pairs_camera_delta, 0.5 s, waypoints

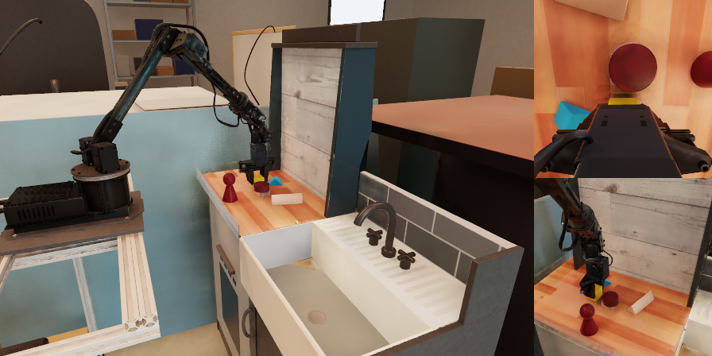R -25 3 947, 1 94 35, -92 15 -36, 29. Camera 362, 0 -94 -35

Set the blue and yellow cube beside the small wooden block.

position x=-6 y=+5 z=+2 rotation rx=+0.0 ry=-0.6 rz=-0.1 grip=-29
